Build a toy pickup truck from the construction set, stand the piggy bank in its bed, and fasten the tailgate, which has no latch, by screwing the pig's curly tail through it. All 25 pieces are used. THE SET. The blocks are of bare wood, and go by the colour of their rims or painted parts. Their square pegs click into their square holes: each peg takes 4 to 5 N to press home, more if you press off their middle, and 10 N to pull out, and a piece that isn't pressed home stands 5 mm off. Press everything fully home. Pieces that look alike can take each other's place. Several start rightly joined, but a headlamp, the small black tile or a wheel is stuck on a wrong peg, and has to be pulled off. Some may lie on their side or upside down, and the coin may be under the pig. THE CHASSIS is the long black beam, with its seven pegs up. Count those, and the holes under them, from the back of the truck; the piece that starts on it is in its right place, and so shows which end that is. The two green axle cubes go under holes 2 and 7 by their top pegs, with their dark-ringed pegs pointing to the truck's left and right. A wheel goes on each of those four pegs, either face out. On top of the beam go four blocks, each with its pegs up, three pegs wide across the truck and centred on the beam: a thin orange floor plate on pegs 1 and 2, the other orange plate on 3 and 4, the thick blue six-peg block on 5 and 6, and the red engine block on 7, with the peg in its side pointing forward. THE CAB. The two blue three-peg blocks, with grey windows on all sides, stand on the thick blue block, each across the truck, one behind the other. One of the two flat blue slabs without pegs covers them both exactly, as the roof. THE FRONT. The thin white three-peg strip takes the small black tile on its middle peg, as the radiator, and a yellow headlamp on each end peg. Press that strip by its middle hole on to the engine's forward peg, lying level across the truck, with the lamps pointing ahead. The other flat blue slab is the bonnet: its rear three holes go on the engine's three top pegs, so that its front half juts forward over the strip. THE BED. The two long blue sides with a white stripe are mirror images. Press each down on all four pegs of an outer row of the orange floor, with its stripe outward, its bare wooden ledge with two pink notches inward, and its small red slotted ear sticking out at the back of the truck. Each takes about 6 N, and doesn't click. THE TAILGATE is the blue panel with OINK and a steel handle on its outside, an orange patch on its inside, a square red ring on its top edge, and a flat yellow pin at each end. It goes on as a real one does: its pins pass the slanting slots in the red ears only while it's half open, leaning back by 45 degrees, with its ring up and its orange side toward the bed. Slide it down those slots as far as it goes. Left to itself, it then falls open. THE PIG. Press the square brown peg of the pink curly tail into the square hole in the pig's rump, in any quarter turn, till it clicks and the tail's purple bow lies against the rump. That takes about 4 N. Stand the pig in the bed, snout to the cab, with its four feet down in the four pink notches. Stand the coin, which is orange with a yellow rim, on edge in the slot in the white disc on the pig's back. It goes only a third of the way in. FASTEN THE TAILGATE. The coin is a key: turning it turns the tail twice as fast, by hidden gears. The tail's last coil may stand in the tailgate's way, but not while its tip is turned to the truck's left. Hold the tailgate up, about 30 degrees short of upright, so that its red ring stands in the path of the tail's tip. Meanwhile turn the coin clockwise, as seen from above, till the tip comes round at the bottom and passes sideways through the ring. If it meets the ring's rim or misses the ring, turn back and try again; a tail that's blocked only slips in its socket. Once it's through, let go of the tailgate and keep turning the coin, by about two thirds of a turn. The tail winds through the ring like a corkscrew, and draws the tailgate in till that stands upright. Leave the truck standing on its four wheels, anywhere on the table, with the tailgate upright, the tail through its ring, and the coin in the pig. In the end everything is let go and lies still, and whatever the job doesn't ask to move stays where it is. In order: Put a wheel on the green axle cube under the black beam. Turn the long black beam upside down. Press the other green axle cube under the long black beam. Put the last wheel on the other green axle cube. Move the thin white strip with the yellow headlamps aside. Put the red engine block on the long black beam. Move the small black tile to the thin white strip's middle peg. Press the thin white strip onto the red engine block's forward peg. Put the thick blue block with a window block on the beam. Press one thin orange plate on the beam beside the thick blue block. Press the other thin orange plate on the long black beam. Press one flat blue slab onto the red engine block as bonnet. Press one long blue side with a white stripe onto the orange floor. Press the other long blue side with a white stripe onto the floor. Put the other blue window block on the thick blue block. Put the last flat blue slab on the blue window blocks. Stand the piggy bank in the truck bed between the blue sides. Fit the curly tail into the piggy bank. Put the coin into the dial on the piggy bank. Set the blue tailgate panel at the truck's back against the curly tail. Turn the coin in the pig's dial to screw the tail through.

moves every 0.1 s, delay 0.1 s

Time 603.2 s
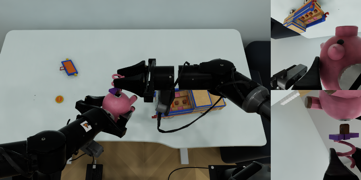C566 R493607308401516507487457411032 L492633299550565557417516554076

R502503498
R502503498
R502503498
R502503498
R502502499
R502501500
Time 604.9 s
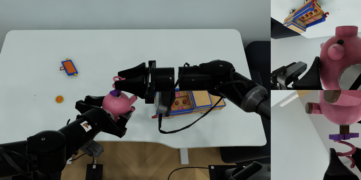C566 R493609308401516505489456411032 L492633299550565557417516554076

R500501498
hold
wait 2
R500503498 L501497500501500500490
R500504498500498499490 L502494501502501499490
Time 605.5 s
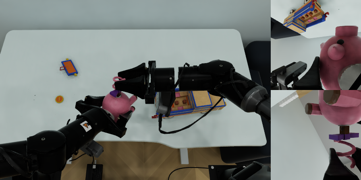C566 R493609308401516504489456411032 L492633299550565557417516554076

R500506497 L502491502502501498490
R500507497500497499490 L502490503503501498490
R500507498500497499490 L503490502503501498490
R500510497499497498490 L503489503503501497490
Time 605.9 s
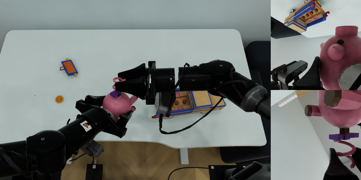C566 R493609307401515503491456410032 L492632299551565557418516555076

R499513496499498497490 L503488503503501497490
R499516495499498496490 L503487504503501497490
R500518495499498496490 L503486504504501497490
R500517496499499496490 L502488503504500498490
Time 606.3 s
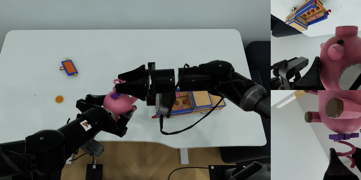C566 R493610306401515501492456410032 L493631299552564557418517555076

R500520495499499495490 L502487504504500498490
R500523495498498494490 L502486504504501498490
R500525494498498494490 L502484505505501498490
R500527493498498493490 L503483505505501497490
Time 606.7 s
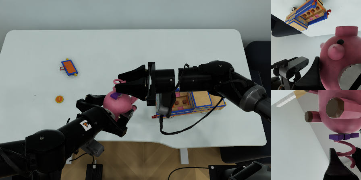C566 R493610306401515501492457410032 L493631299552564557418517555076

R500529492497498493490 L503482505505501497490
R500532491497497492490 L504480505506501496490
R500534490497497491490 L504478505506501496490
R500536489496496491490 L504476506506501495490
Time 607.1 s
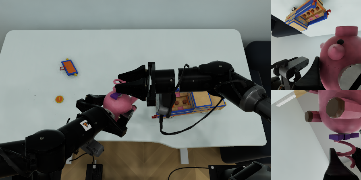C566 R493610306401515501493458410032 L493631299552564557418517555076

R501538488496496490490 L505474506507501495490
R501540487496496489490 L505472506507501495490
R501543486496496489490 L506470507508501494490
R501545485496495488490 L506468507508502494490
R500500500500500500490 L500500500500500500490
R500500500
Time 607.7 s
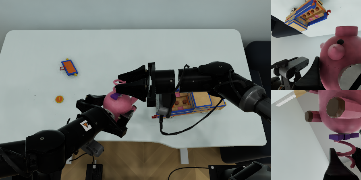C566 R493610306401514501493458410032 L493632299552564557419516556076

R500505498 L501496501
R500506498 L501496501
R500503499500500499490 L501496501
R500500500500500500490 L501497500
R500497500500500501490 L502497500
R500495501501500502490 L502497500
R500492501 L501497500501501499490
R500490502501501503490 L501497499
R499491502 L501498499
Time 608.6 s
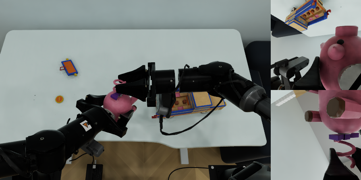C566 R493610306401514501493458410032 L493631299552564557419517556076

R500492502 L501498499
R500493502
R500493502
R500493502
R500493502
R500494502
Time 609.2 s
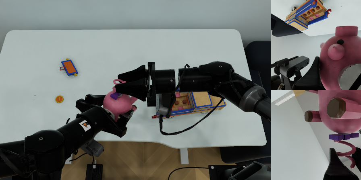C566 R493609306401513501493458410032 L493631299552563557419517556076

R500494502
R500495502
R500496502
R500496502
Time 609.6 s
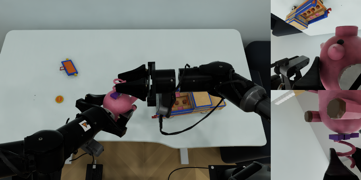C566 R493609306401513501493458410032 L493630299553563557419517556076

R500496502
R500496502
R500496502
R499496502
R500496502
R500497502
R499497502
R499497502
R500497502
R500497502
R500497502
R500497502
R499497502
R499497502
R500498501501500500514
R500499500501500500512
R500499500501500500510
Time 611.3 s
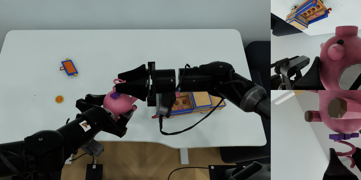C566 R493607306401511502494458409042 L494630298553563557420517557076

R500503498 L498501503
R500506498 L498501503
R500506498 L498501503
R500507498 L497501503
R500507498 L497500503
R500507498 L497500503
R500507498 L497500503
R500507498 L497500503
R500507498 L497500503
R500506498 L498500503
R500506498 L498500502
R500506498 L498500502
R500506498 L498500502
R500506498 L499500502
R500506498
R500505498
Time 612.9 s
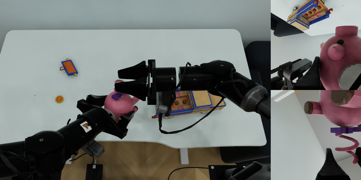C566 R493607306401511502493459409042 L494630298553563557420517557076

R500504499
R500502499
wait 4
R514499500
R529496501500501500500
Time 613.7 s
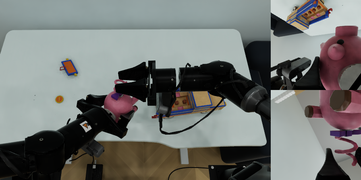C566 R494608306401512502493459409042 L494631298553563557419517557076

R538493504500504500500
R540491507499507500500
R534491516496512502500 L496509509497495504490
R528490525494516503500 L492518519495490509490
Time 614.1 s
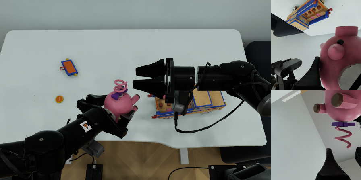C566 R507606310401513511485460410042 L493631299552564557419516556076

R525490530492518505500 L488524525492485512490
R524489535490521506500 L484526526490483513490
R526489536490522507500 L482523525489481511490
R527489536490522508500 L482521524489480509490
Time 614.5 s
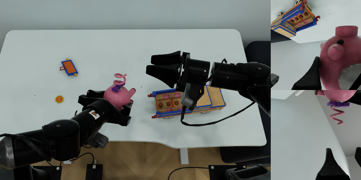C566 R515604319405511530469452418042 L490639307534575557409510540076

R529489535490522509500 L485516523488479506490
R531489534490521510500 L487512523488479504490
R533490533490521510500 L490507521488479501490
R534491532490521511500 L492504519489479498490
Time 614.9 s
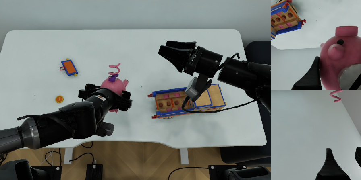C566 R523602329413508548456443430042 L487643314519582554402509520076

R535491530490521511500 L496501517490479495490
R536492529490520512500 L499498516490478493490
R537492526490520512500 L503495514491478491490
R538493525490520513500 L506492512491479489490
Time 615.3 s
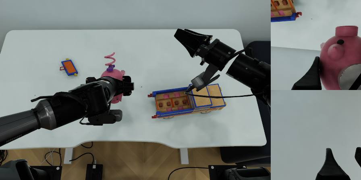C566 R534601338425506565449433447042 L486644321512586550401515497076

R539494522491520513500 L509490510492480487490
R541495521491520514500 L512488509492480486490
R542496519491519514500 L515487508492480485490
R542496518491519515500 L518486506492481484490
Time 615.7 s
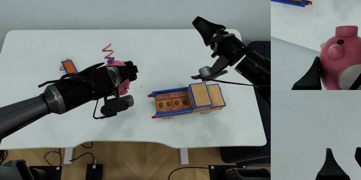C566 R548601345442505581448421468042 L490640327514588546408529472076

R542497515492519515500 L520484504492482483490
R543498513492519515500 L522483502492482482490
R544499511493519516500 L524482500492483482490
R544499510493519516500 L526482498492483481490
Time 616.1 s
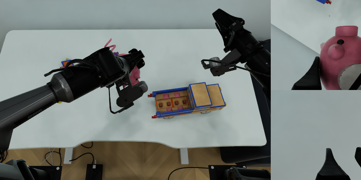C566 R562601350459506591454412485042 L498636329521588544422542454076

R543500507493519516500 L528481496492484481490
R543500506493519517500 L530480494491485480490
R543502503494518517500 L533479491490486480490
R543503502495518517500 L535479489489486479490
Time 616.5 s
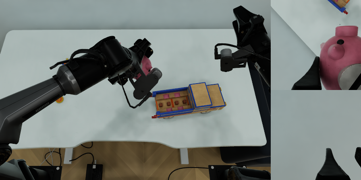C566 R575603351477509597466406501042 L506631330530586542440551438076

R543504499495518517500 L536479487489486479490
R542504498495518518500 L537478485488487479490
R541505496495518518500 L538479483487487480490
R540505494496518518500 L538479481486488479490
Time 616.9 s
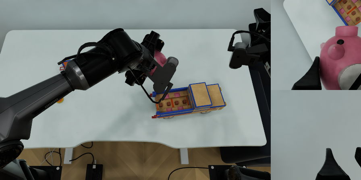C566 R588606350495513599483402512042 L517627328540583539462554425076

R539506492497518518500 L539480479485488480490
R539507491497518518500 L539480479484488480490
R538508489497518519500 L539483478483488481490
R536509488498518519500 L539485477482488481490
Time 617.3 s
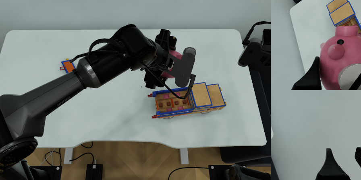C566 R598609348510518598500402518042 L527624324548581535480548415076

R534509487498517519500 L539490477481489483490
R534510486498517518500 L539494478480489484490
R532510484499517518500 L536506481479488488490
R530510484499517517500 L534516484479488491490
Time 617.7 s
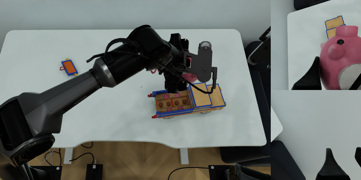C566 R609613343524525594522405520042 L539624320555579528499534406076

R520506488500512513500 L524512487484492494490
R517505489501511512500 L517517491487493497490
R516505489501510512500 L512521495489494499490
R517506488501511512500 L511525498489493500490
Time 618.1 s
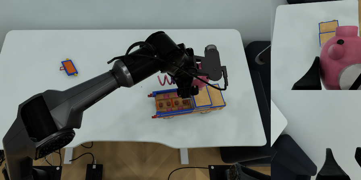C566 R616617338534532588539409518042 L546635319553583521511518402076

R517507487501512513500 L507530499489494502490
R517507486501512513500 L503532501490494504490
R516507486501512513500 L500532502491495504490
R511504491502509509500 L501516500494496502490
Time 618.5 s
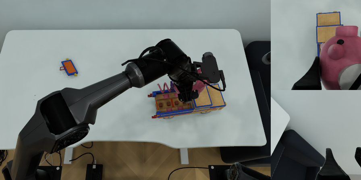C566 R621620334541538583551415514042 L546650320545588516516510402076

R510504490502508509500 L499516500495497502490
R511505489502509510500 L497519500495497503490
R513507487502511512500 L494526502495497505490
R510504490502509509500 L495518501496498504490
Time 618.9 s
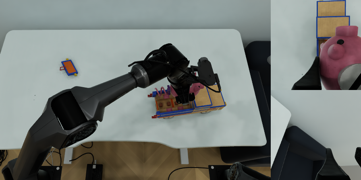C566 R624623331544542579560420509042 L545659321539591513518506402076

R509504490502509509500 L493521500496498505490
R509505489502510510500 L490523500496498506490
R511507486502511511500 L488528501495498507490
R508504490502508508500 L490520500496499505490
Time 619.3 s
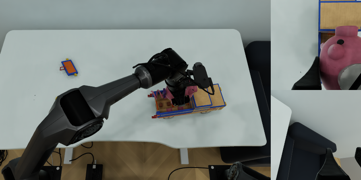C566 R625625328547546575567426503042 L543668322532594511519505402076

R509506487502510510500 L494509497497499503490
R510509483502513513500 L498497496
R511513479503516517500 L499496495
R510514478503517518500 L499496495
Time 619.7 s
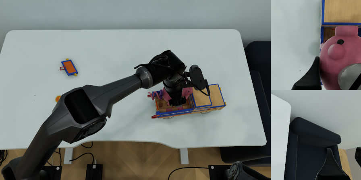C566 R628629322550553569576435494042 L541673323529595510519504402076

R508514478503517518500 L499495495
R506514478503517518500 L499495495
R504509485503512513500 L499496495
R503508487503511512500 L499495495
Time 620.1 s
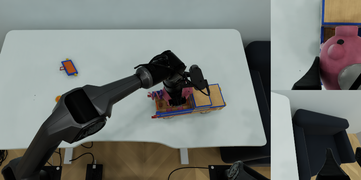C566 R630634315551562560584450480042 L541673323529595510519504402076

R502506488503510510500 L499495495
R502506488503510510500 L499496495
R502504491503508508500 L499496495
R501503493503507507500 L499495495
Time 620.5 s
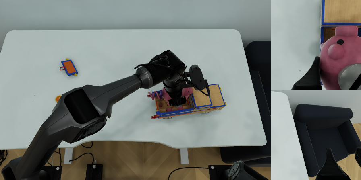C566 R630637312550566557586458472042 L541673323529595510519504402076

R501503494503507506500 L499495495
R500503493503507506500 L499496495
R501503493503508507500 L499496495
R501503492502507507500 L499495495
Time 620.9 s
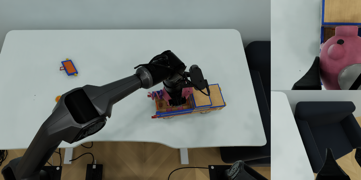C566 R629638310549568554587464466042 L541673323529595510519504402076

R501502494502506506500 L499495495
R501499497502504503500 L499496495
R501497500502502501500 L499495495
R502496501502502500500 L499495495
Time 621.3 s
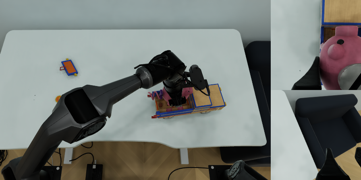C566 R629640308548571552587469462042 L541673323529595510519504402076

R502496501 L499495495
R502496501 L499496495
R502496501 L499495495
R501496501 L499496495
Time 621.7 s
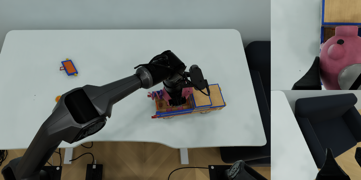C566 R629640308548571552587470461042 L541673323529595510519504402076

R501496501 L499496495
R501496501 L499496495
R502496501 L499496495
R502496501 L499496495
R501497501 L499496495
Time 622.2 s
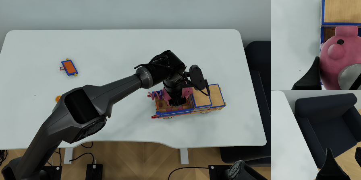C566 R629640308548571552587470461042 L541673323529595509519504402076

R501497502 L499496496
R501496502 L500496497
R502497501 L500496497
R502497501 L500496497
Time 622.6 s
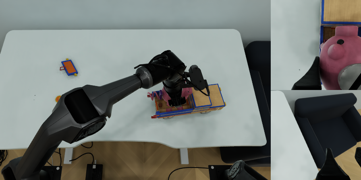C566 R629640308548571552587470460042 L540673323528596509519503402076

R501497501 L500496497
R501497502 L500496497
R501497502 L500496497
R501497502 L501496497
R501497502 L502497498
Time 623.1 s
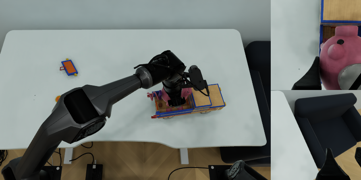C566 R629640308548571552587470460042 L540673322528596509519503402076

R501497502 L502497499
R501497502 L502497499
R501497502 L502497499
R501497502 L502498499
R500501495503505505500 L502498499
R498506489504510511500 L502498499
R498506490503509510500 L502498499
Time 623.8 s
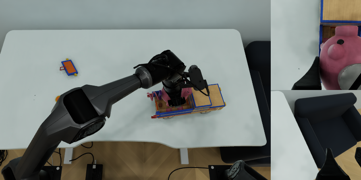C566 R629640307547572551586474456042 L540672322528596508520503402076

R496508490502509511500 L502498499
R495509490502509511500 L502499499
R495509489502510511500
R496507492502508509500
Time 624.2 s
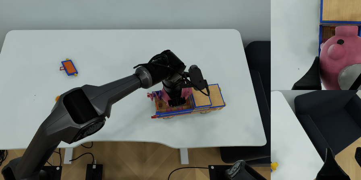C566 R627642304544576548584484449042 L540672322528596508520503402076

R496506493502507508500
R496506493502507508500
R495506492502507508500
R495507492502508508500
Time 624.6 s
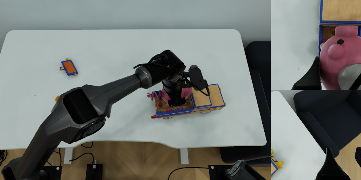C566 R626644302541578546582491443042 L540672322528596508520503402076

R495506493502507508500
R497505495501505506500
R498503497501503504500
R499501498501502502500
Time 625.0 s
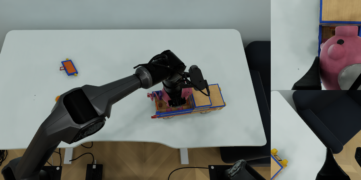C566 R625645300539580545579496439042 L540672322528596508520503402076

hold
hold
hold
hold
hold
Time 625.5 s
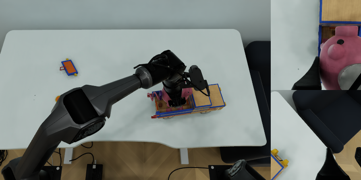C566 R625645300539580545578497438042 L540672322528596508520503402076

hold
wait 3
L503503499
L506505498
L507507497
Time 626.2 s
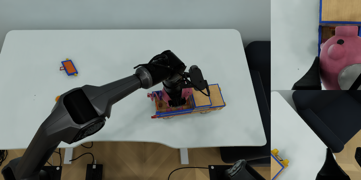C566 R625645300538580545578498438042 L540672322528596508520503402076

L506509498
L505511499499500500490
L504512501
L503512501
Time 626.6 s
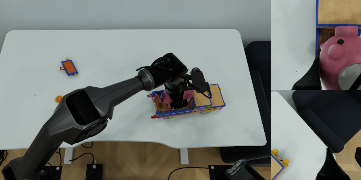C566 R625645300538580545578498438042 L542674320528596507519502402076

L502508501
L502505501
L501504501
L500503501
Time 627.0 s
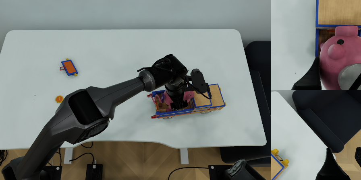C566 R625645300538580545578498438042 L542676320529596507520502402076

L500504501
L500504501
L500504501
L500504501
L500503501
L500503501
L500502501
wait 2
